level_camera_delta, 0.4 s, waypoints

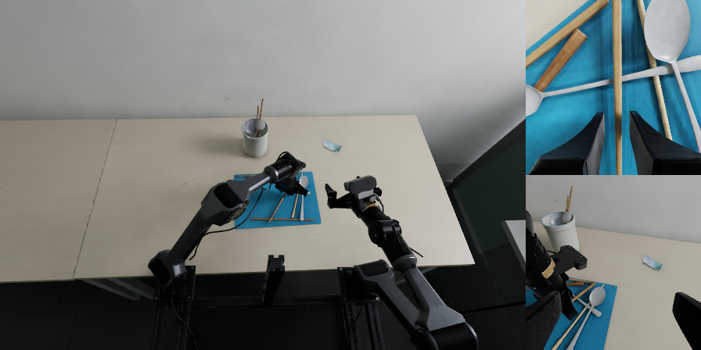R 272 801 440, -23 44 87, 97 -1 26, 100. L 114 1012 523, 5 99 10, 87 0 -49, 23. Camera 1046, 2 86 51, 100 -2 0

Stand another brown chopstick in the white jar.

R501500500500500500501 L502517502502500498499
